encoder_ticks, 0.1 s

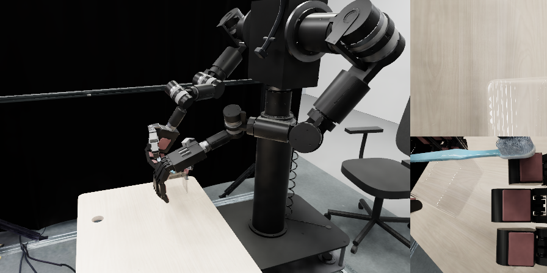R joints 138 -104 -119 -45 -15 78 109, 554 -88 202, 86 40 -31, -31 -8 -95, 15, tips -22 93 159, -32 118 148, -41 124 111, -38 144 87. L joints 57 101 135 61 44 -50 112, 487 69 182, 34 -78 -52, -56 -61 55, 96, tips -36 -92 160, 22 -200 200, 14 -222 174, 5 -238 143. Camera 787 1213 804, -31 -89 -34, -94 33 0
3623,867,689,1538,1874,2935,3286,15,-22,93,159,-32,118,148,-41,124,111,-38,144,87,2700,3200,3590,2745,2550,1484,3327,96,-36,-92,160,22,-200,200,14,-222,174,5,-238,143

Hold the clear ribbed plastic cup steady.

3628,860,693,1544,1874,2948,3293,14,-22,93,160,-32,119,148,-41,124,111,-38,144,88,2700,3200,3590,2745,2550,1484,3327,96,-37,-91,161,22,-199,200,15,-222,173,6,-239,143
